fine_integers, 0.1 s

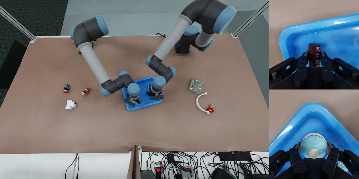R 602 16 38, 0 -1 -100, -49 -87 0, 62. L 555 180 45, 0 0 -100, 10 -99 0, 28. Camera 828 35 938, -34 -2 -94, -1 100 -2
60182,1599,3772,30348,-7957,68,6156,55536,18035,4532,31359,1589,65,2825

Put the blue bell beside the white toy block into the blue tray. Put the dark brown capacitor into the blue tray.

60082,1497,3045,30327,-7962,41,2141,55418,18030,3639,31408,1552,-3,17
